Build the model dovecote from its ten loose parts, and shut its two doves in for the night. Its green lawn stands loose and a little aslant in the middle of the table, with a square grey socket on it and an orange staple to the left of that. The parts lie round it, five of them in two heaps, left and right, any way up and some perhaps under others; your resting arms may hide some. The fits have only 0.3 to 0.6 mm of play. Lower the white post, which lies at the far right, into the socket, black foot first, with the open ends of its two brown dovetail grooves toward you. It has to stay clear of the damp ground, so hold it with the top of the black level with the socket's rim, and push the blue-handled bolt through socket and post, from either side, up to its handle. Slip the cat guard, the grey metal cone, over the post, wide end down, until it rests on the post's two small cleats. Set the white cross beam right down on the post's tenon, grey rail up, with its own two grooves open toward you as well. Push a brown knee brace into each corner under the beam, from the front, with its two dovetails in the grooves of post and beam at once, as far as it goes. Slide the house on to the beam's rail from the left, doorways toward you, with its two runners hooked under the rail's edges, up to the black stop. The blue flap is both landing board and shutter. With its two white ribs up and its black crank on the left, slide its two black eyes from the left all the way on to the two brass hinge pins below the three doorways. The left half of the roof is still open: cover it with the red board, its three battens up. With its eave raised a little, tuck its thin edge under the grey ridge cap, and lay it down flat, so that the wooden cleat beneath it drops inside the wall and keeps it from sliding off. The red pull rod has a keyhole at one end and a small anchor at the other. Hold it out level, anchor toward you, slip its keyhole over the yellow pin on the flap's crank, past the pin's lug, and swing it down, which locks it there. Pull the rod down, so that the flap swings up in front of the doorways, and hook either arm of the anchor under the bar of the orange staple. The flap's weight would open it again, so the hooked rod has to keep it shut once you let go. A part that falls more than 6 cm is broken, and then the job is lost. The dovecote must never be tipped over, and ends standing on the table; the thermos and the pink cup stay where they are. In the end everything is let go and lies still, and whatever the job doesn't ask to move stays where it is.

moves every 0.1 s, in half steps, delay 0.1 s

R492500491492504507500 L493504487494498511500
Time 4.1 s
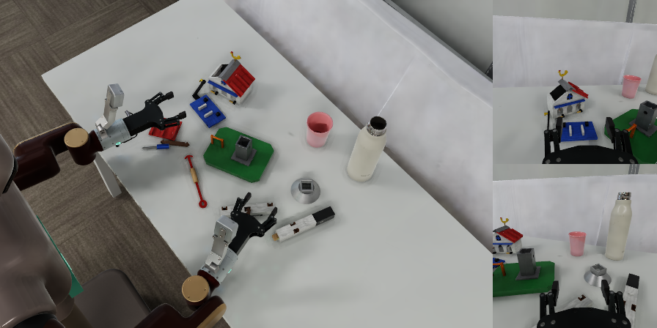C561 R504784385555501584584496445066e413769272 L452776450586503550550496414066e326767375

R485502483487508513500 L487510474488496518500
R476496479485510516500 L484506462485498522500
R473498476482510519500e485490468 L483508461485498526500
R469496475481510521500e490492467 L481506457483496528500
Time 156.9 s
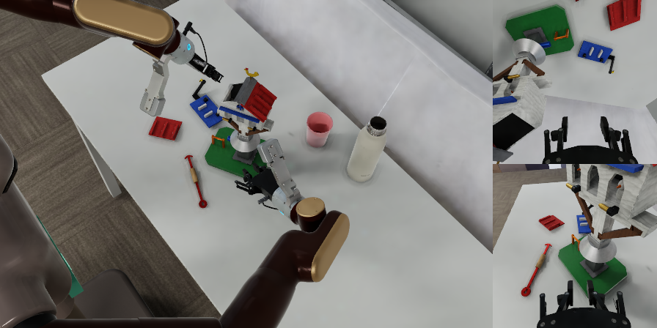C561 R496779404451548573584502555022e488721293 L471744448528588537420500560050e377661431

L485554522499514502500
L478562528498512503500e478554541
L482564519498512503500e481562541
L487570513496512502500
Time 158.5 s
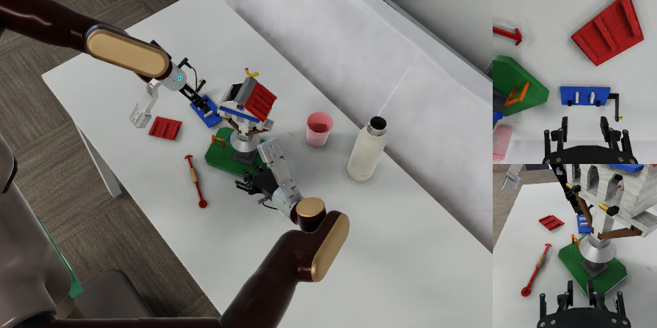C561 R496779404451548573584502555022e488721293 L465785458534591525439501579050e373688444

L499524504
L499518502500504500500
L499516502
L499516504
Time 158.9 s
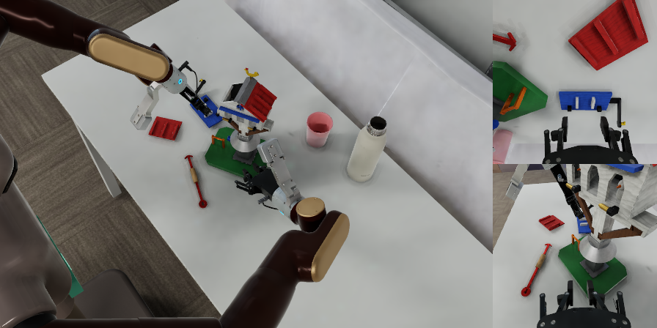C561 R496779404451548573584502555022e488721293 L465789458534591525441501581050e373690444

L499518504500502500500
L500516503
L499510502e499516502
L502504501e499512502
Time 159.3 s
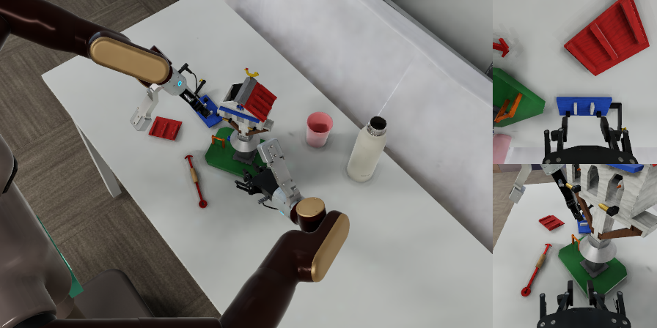C561 R496779404451548573584502555022e488721293 L464792459535591524442500581050e373692444

hold
hold
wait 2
L505510504500502503500
L508518506
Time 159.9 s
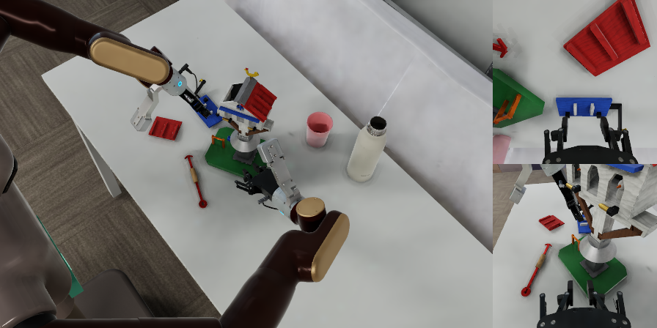C561 R496779404451548573584502555022e488721293 L465793459534591524442500581050e373693444

L505514504
L502514504
L506514505
L505516504
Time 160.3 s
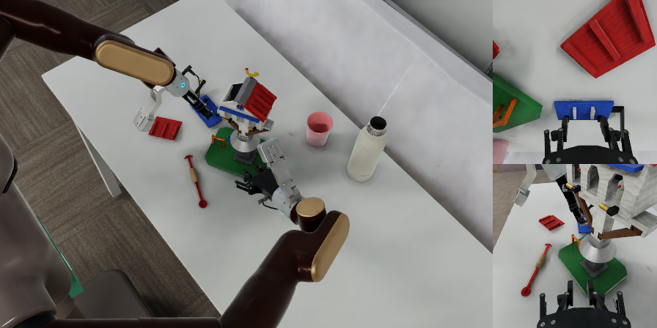C561 R496779404451548573584502555022e488721293 L466795460534591524442500581050e376694444

L505514504
L505514504
L505514504
L503510502
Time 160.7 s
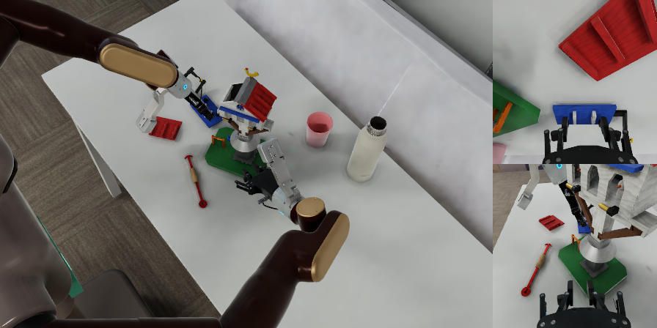C561 R496779404451548573584502555022e488721293 L467798461534591524442500581050e377696443

L502506501500500500493
L502502501500500500493
L500502500500500500491
L501502498500500500494
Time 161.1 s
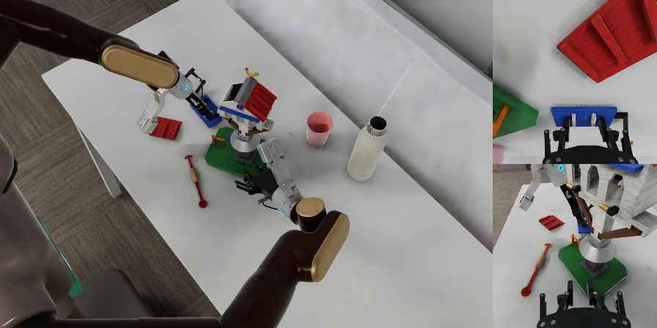C561 R496779404451548573584502555022e488721293 L467799461534591524442500581043e378697443

L501502498500500500460
L501500498500500500460
L500500500500500500466
L500500500500500500466
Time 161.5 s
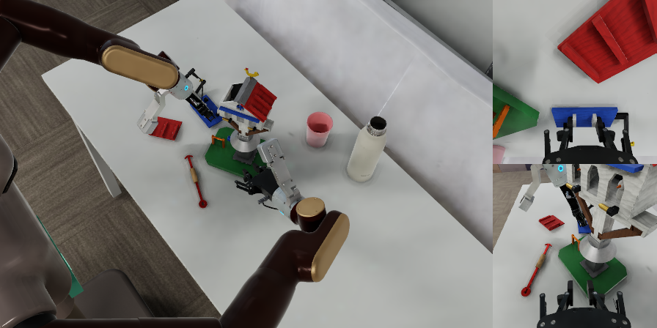C561 R496779404451548573584502555022e488721293 L467799461534591524442500581035e377696443

L500500500500500500466
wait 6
L498488499
L500476497
L495464483501496498490
L491456470501494498490
L486456450498494499490
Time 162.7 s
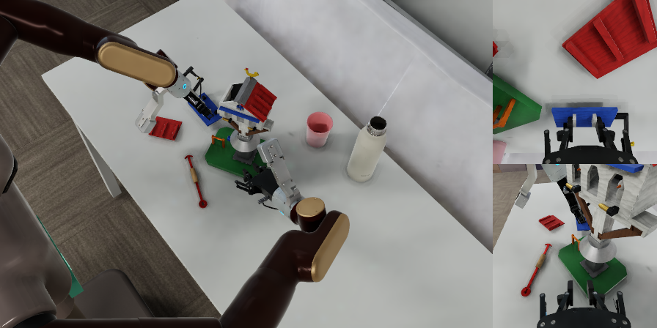C561 R496779404451548573584502555022e488721293 L465794458532591526440499580035e376694444

L485458442498492499490
L488470454
L489472453500494500490
L484468446501488498490
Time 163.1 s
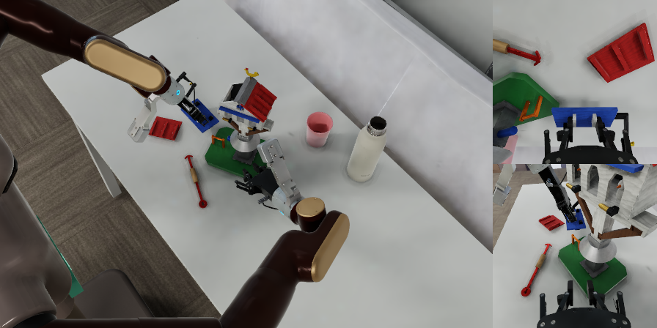C561 R496779404451548573584502555022e488721293 L462787449530591528435499576035e373690444

L486468438500492497490e489498504
L488460432498490499490e500496500
L491454419498484499490
L506440408500482500490
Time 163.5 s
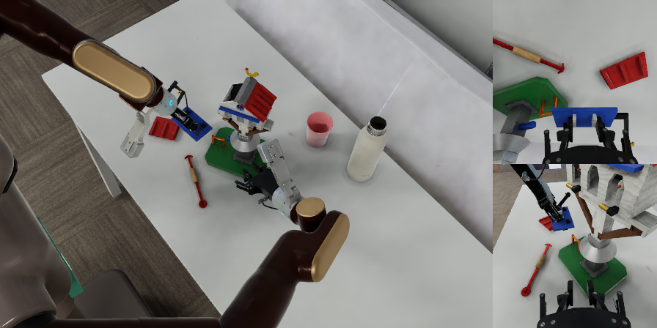C561 R496779404451548573584502555022e488721293 L458780435528591531427499568035e374688443

L513434406500482500490
L529432418500482497490
L537434430501482498490e566444453
L552436447501480498490e569438442
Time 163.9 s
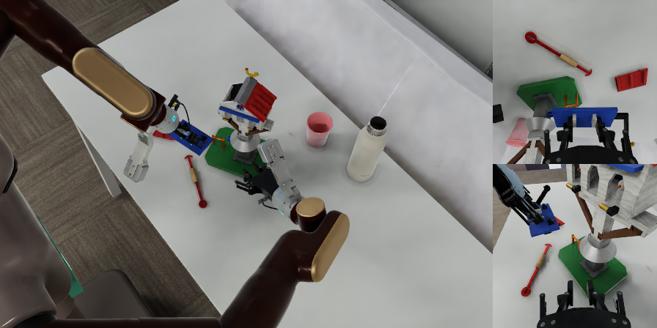C561 R496779404451548573584502555022e488721293 L462768417522592533418499557035e385682437

L563432463504480498490
L564442477501480498490
L569448483500484497490
L551464497500488497490e534464450
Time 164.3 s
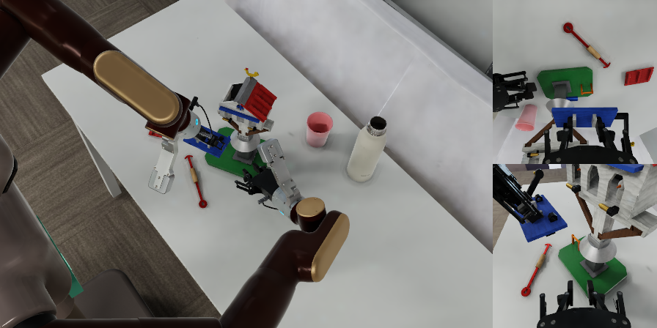C561 R496779404451548573584502555022e488721293 L475756412517591538411498545035e396675427

L533480500501494498490e519460459
L523482513506496499490
L518488506
L515490504500496500490e506476477
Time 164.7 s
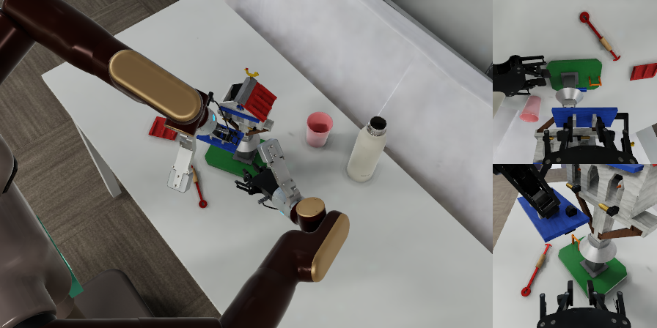C561 R496779404451548573584502555022e488721293 L480753412517591539409499542035e401670420

L511494506e504470475
L510490516
L509494517
L507496508
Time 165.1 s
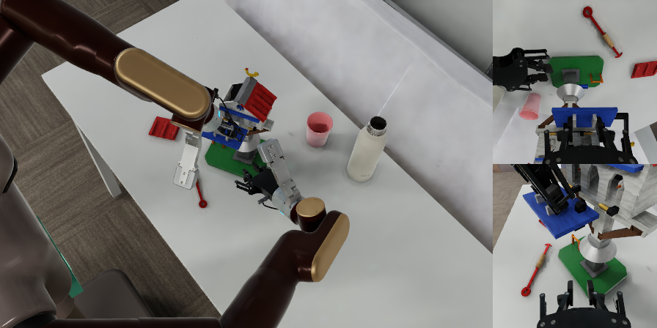C561 R496779404451548573584502555022e488721293 L482752414516591539409498541035e402667417

L504498501e500484487
Le500484487
L502494504
hold
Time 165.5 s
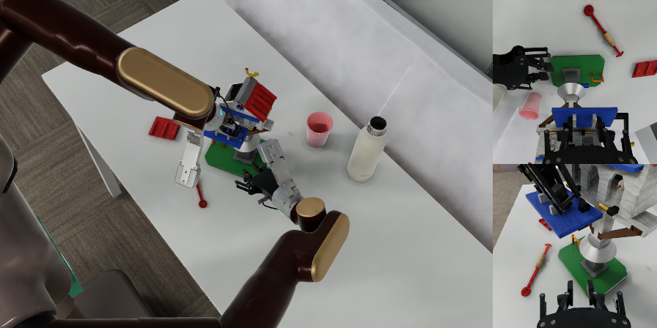C561 R496779404451548573584502555022e488721293 L482753414516591539409498541035e402666416

hold
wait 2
L502498501
L505496504
L508496503498498499490
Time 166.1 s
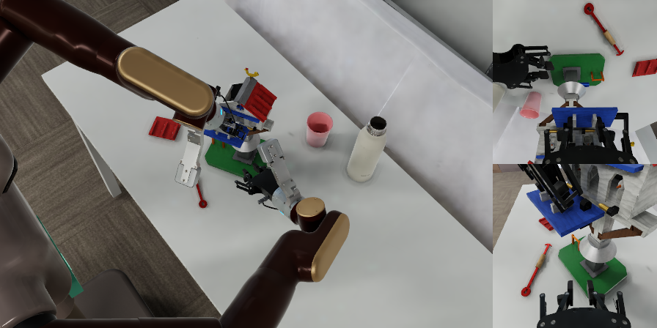C561 R496779404451548573584502555022e488721293 L483752414516591539409499541035e402666415

L506496502
L507498501e501486486
L506500499497500500490e504484482
L508496503
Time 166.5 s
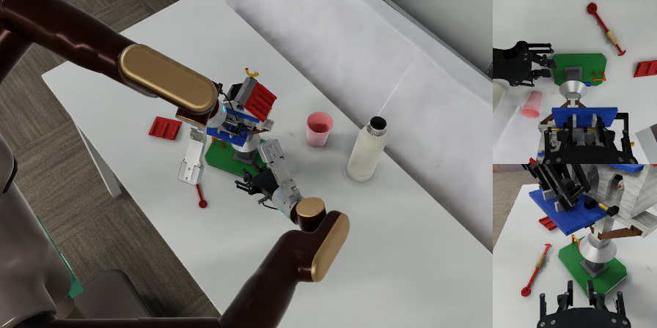C561 R496779404451548573584502555022e488721293 L484752414516591537408500540035e402665414

L506498502
L505500497
L504502495
L502502497
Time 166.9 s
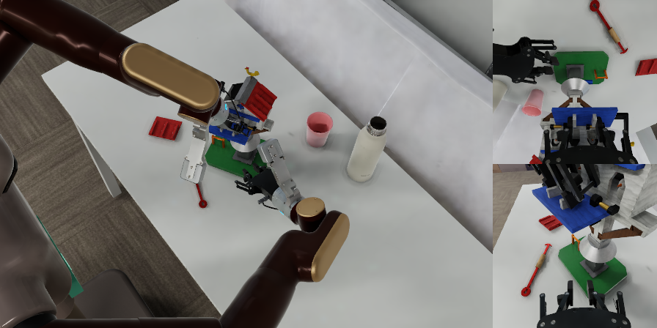C561 R496779404451548573584502555022e488721293 L485751415516591537408500540035e403664413

L502502497
L507502495
L509502495
L512502494
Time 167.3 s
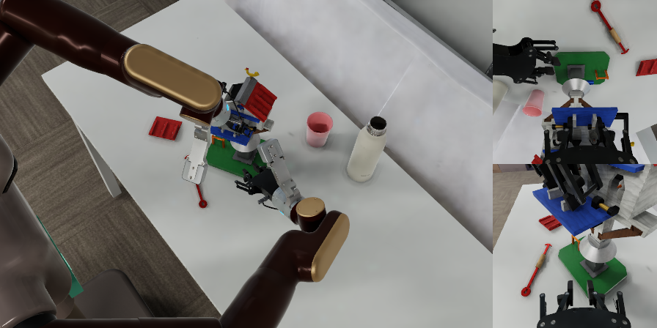C561 R496779404451548573584502555022e488721293 L486751414516591537408500540035e404665412

L513500493
L513500493
L512500494
L508502496
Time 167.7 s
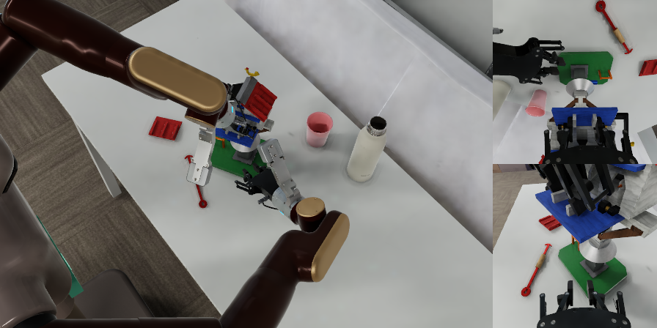C561 R496779404451548573584502555022e488721293 L489751413516591537408500540035e405666411

L504502498
hold
hold
L501500498500500500514
L501500498500500500513
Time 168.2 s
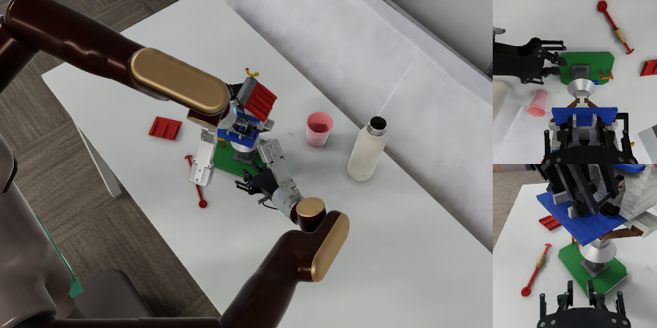C561 R496779404451548573584502555022e488721293 L489751413516591537408500540035e406666410

L501500498500500500512
hold
hold
hold
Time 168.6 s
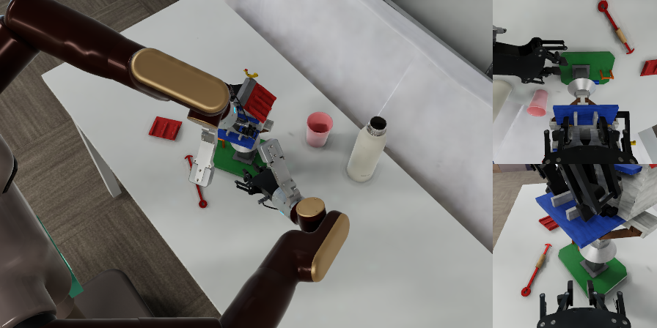C561 R496779404451548573584502555022e488720290 L489751413516591537408500540047e406666410

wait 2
R480488487500508500500 L497488495
R457476474501516498500 L496476489
R440466463500520500500 L487472490
R433464465502520501500 L479476494
R443468472502516501500 L480480499
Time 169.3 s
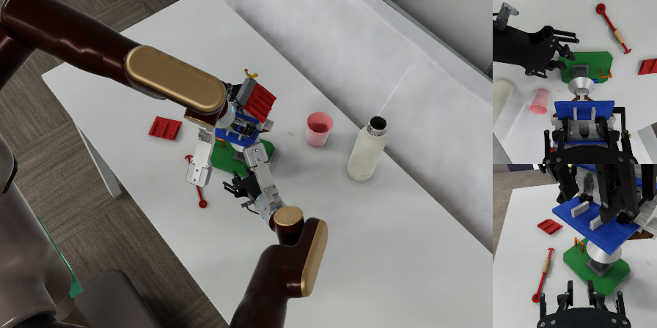C561 R487773399464549580591500541022e488718275 L487747411516591537408500540047e404663410

R447468473500520503500 L462486506502498501476e473468505
R447458476502528501500 L440492514500496503476e460460512
R457456484500526500500 L432502525503496502485
R465458493500522500500 L431512529503496502500
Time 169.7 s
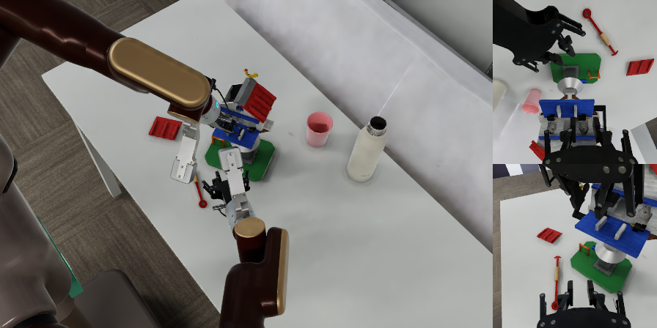C561 R479766395479549585597501523022e486716263 L477745413514591538407499538025e397657413

R478460498503522500500e490508477 L432518525500496503500
R486464504502522501500e493512489 L438524527
R496468512502522501500 L441530530502496501500
R500466516501520498500 L440534531
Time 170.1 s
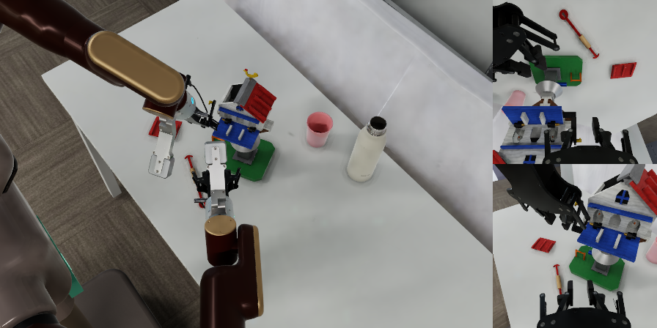C561 R478759396495548587600500505022e485717260 L465750419512591539406498535024e390655419

R505466522500520500500 L447540532500498503500
R513464528502522501500 L451546533
R518462529503520500500 L452550531500496503500
R518468529501516498500 L454554532
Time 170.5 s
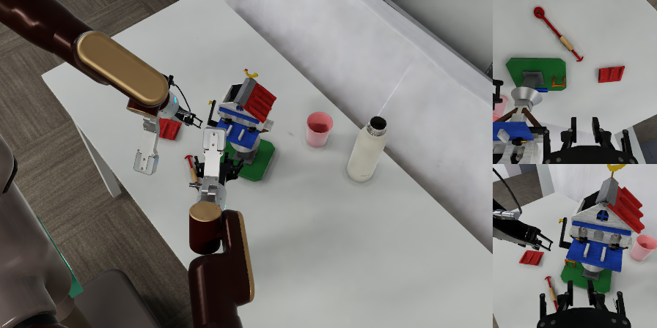C561 R481753401509548587599501489022e486718265 L455759425511591540406497534024e385657424

R520470529501516498500 L460558532
R523472529500516500500 L461560533499498502500e478546547
R512482517500508500500 L474536517e479542542
R504490508 L477540513496496499500
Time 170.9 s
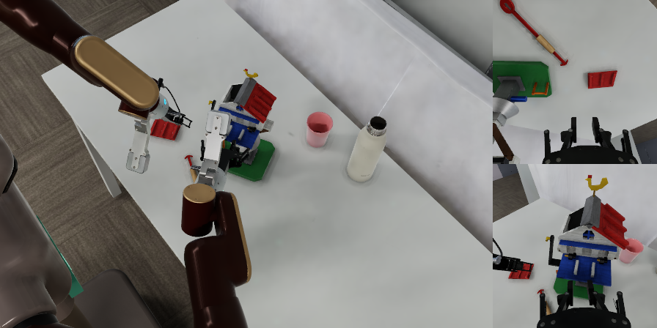C561 R484748406518548586598500480022e487719271 L448769431510591540406496533024e382662430

L480550522
L467564532499496502500
L475540519e482548532
L479540519500496500500e476558537
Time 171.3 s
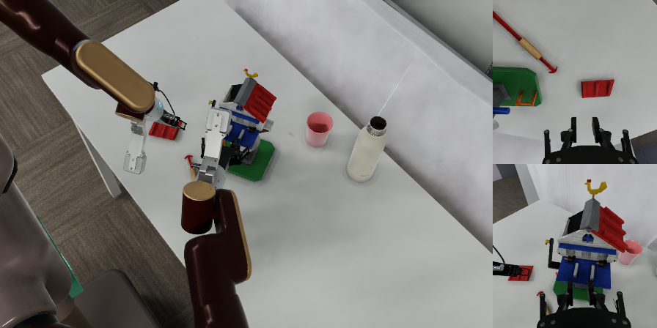C561 R484748406518549586598500480022e488719271 L445778437510591540405497532024e379669435

L481550518497494498500
L477552520496494499500
L484538520
L486530517500496500500e481544521
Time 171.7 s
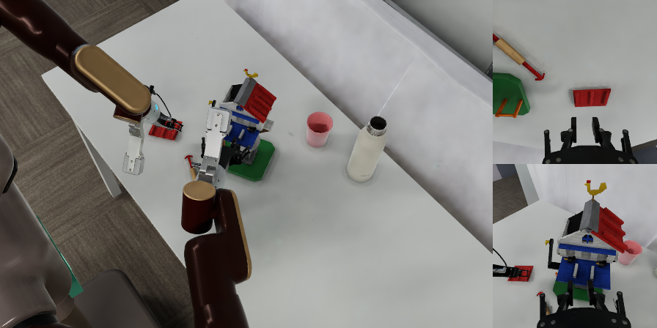C561 R484748406518548586598500480022e488719271 L442787440511592539404499529024e376678440

L489526514e478546521
L489524507498496499500
L494516508
L494514508
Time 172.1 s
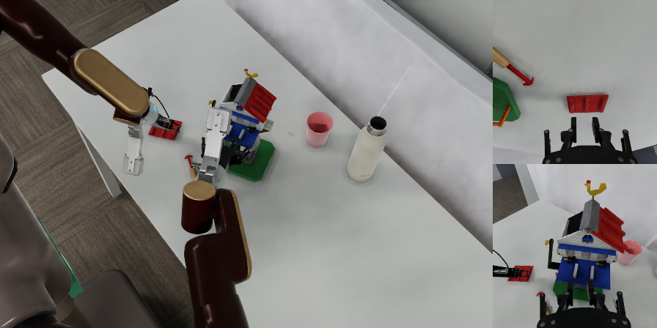C561 R484748406518548586598500480022e488719271 L440791442511591540404499528024e374684443

L493514509498498499500e484526510
L493514509e483530512
L492516507
L496510505500498500500
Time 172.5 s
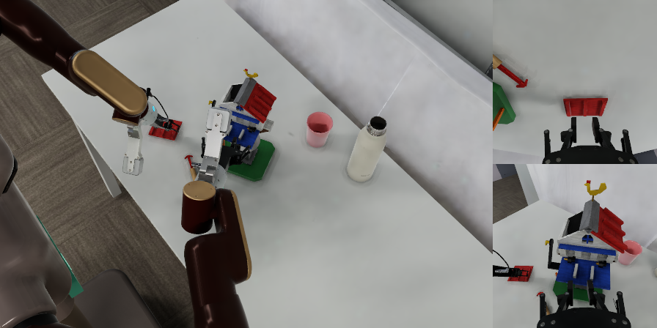C561 R484748406518548586598500480022e488719271 L439794443511591539404500527024e372687444

L498504503
hold
hold
hold
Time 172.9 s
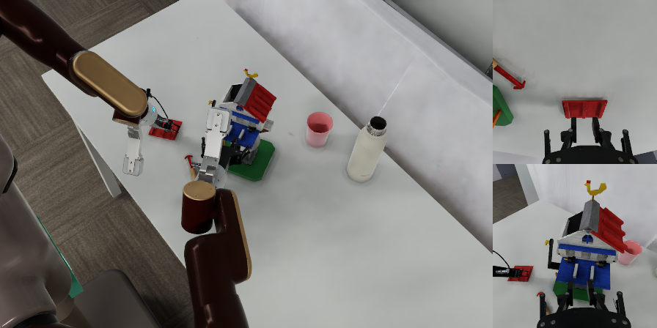C561 R484748406518548586598500480022e488719271 L439794444511591539404500527024e372688444

L499512507
L500520510
L498522512
L501514506
L499512504e493524505
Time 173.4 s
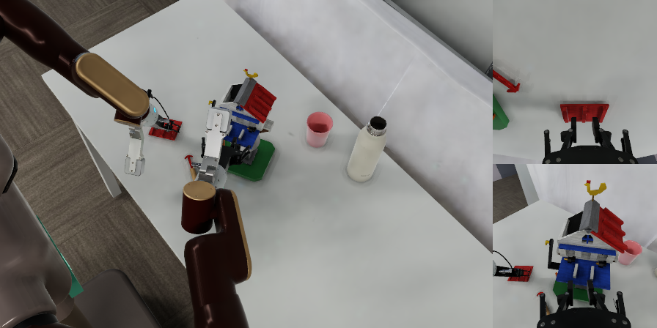C561 R484748406518548586598500480022e488719271 L439797446511591539404500526024e372690445

L501512506e493526505
L499516504
L502510504
L502508504500498500490
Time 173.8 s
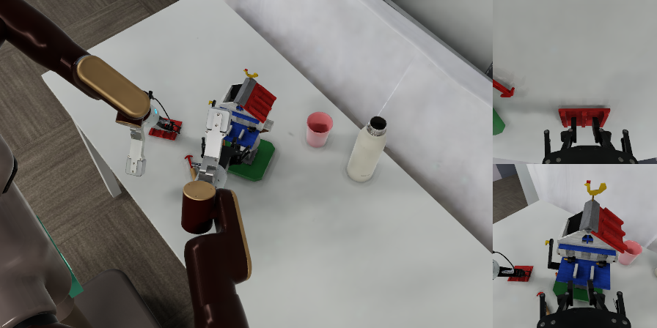C561 R484748406518548586598500480022e488719271 L439800447511591539404500526024e371693445

L500506503500498500490
L502504501500500500489
L502502501500500500494
L502502501500500500487e496510502
